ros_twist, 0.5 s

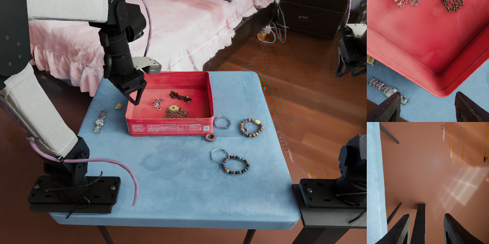R 243 -345 193, 32 0 -95, 0 -100 0, 32. L 238 210 121, 7 -5 -100, -78 -63 -3, 50. Camera -314 47 557, 72 3 -70, 2 -100 -1

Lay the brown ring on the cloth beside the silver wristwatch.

right_twist: {linear: {x: 0.000, y: 0.000, z: 0.000}, angular: {x: 0.00, y: 0.00, z: 0.00}}
right_gripper: {position: 0.033}
left_twist: {linear: {x: -0.028, y: -0.151, z: -0.001}, angular: {x: 0.18, y: 0.06, z: -1.12}}
left_gripper: {position: 0.055}
